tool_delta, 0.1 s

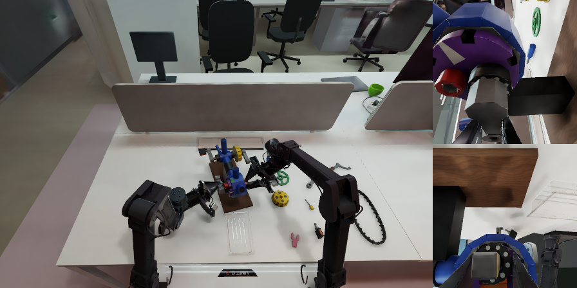R 133 761 468, -68 71 -17, 25 1 -97, 35. L 14 765 469, 85 1 53, -3 100 3, 17. Camera 890, 0 74 67, 100 0 0

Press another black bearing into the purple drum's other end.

R491501509499497498465 L504491502503502502483
